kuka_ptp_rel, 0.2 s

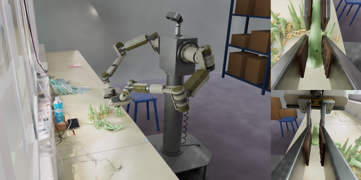R joints -30 57 -75 -14 -42 69, 480 -26 153, 1 98 -20, 100 -1 3, 11. L joints 22 62 -87 -107 38 49, 481 4 130, 0 -77 -64, -100 -1 0, 18. Camera 941 1679 888, -32 -88 -34, -94 34 0

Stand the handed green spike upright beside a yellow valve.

R: GRIP(3.6)
L: GRIP(12.3)
